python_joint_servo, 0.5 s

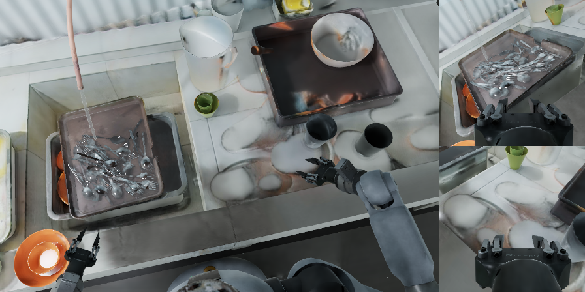R joints -120 36 77 118 28 -34 -46, 354 -415 167, 59 31 -74, 56 -82 9, 53. L joints 136 -55 -68 -133 -16 13 20, 333 330 161, 80 -25 -54, -49 -79 -37, 39. Camera 75 -30 1253, 37 -10 -92, -27 -96 0
right.servo_j([-2.096, 0.635, 1.343, 2.054, 0.495, -0.589, -0.796])
right.gripper.move(0.053)
left.servo_j([2.372, -0.953, -1.183, -2.329, -0.282, 0.225, 0.347])
left.gripper.move(0.039)

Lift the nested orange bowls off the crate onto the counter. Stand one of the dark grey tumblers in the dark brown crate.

right.servo_j([-2.126, 0.358, 1.378, 1.842, 0.504, -0.483, -0.921])
right.gripper.move(0.052)
left.servo_j([2.589, -0.937, -1.476, -2.299, -0.171, 0.112, 0.549])
left.gripper.move(0.038)
